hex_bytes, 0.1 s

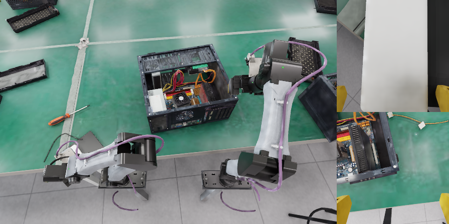R 280 574 434, 0 89 46, 100 1 0, 93. L -419 836 209, -40 85 34, 71 5 71, 92. Camera 876, -2 86 51, 100 3 0

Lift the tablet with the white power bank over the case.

80080080080080080000083B7F87527C47F279F4E5
